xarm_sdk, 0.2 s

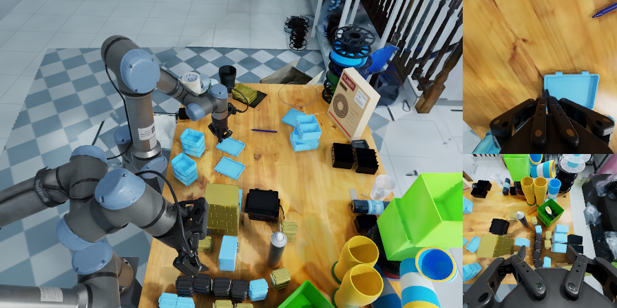R 369 -330 428, 48 -2 -88, -3 -100 1, 88. L 378 414 20, 0 0 -100, 87 -50 0, 2. Camera 426 -635 1159, 0 64 -77, 100 0 0
right.set_servo_cartesian([368.8, -329.9, 428.5, 179.5, -28.9, -1.2])
right.set_gripper_position(850)
left.set_servo_cartesian([377.6, 413.6, 20.1, 179.9, -0.2, 60.1])
left.set_gripper_position(20)

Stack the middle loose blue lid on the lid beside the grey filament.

left.set_servo_cartesian([378.7, 413.8, 31.3, 179.9, -0.3, 60.1])
left.set_gripper_position(2)
